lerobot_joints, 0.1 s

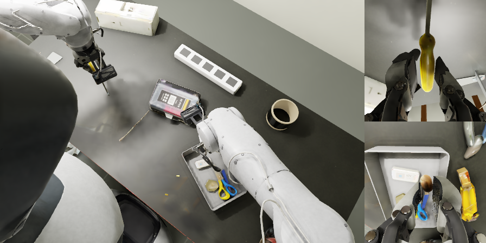R joints 22 -59 -39 -99 2 0 52, 408 -131 86, 10 8 -99, 92 -39 6, 14. L joints -31 -33 48 -101 58 -56 -20, 384 337 121, 0 0 -100, -93 37 0, 18. Camera 154 -204 961, 28 21 -94, 60 -80 0
{"right_j1.pos": 21.7, "right_j2.pos": -59.2, "right_j3.pos": -38.8, "right_j4.pos": -99.4, "right_j5.pos": 1.6, "right_j6.pos": -0.1, "right_j7.pos": 52.3, "right_grip.pos": 12, "left_j1.pos": -31.2, "left_j2.pos": -32.5, "left_j3.pos": 47.9, "left_j4.pos": -100.8, "left_j5.pos": 57.7, "left_j6.pos": -56.2, "left_j7.pos": -19.7, "left_grip.pos": 15}

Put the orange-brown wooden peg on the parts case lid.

{"right_j1.pos": 21.1, "right_j2.pos": -61.0, "right_j3.pos": -37.9, "right_j4.pos": -97.2, "right_j5.pos": 2.2, "right_j6.pos": -0.9, "right_j7.pos": 52.9, "right_grip.pos": 0, "left_j1.pos": -31.2, "left_j2.pos": -32.5, "left_j3.pos": 47.9, "left_j4.pos": -100.8, "left_j5.pos": 57.7, "left_j6.pos": -56.2, "left_j7.pos": -19.7, "left_grip.pos": 0}
